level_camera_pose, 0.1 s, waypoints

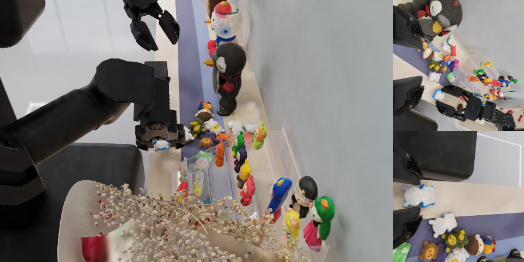R -85 650 687, -4 88 48, 100 1 7, 40. L -84 495 916, 49 56 -67, -81 0 -59, 48. Camera 681, 0 66 75, 100 0 0
R479662422496588548600501507040 L479624479549556433419500441048

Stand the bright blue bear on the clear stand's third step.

R477649422486587547596500528033 L479624479550555433420501440050
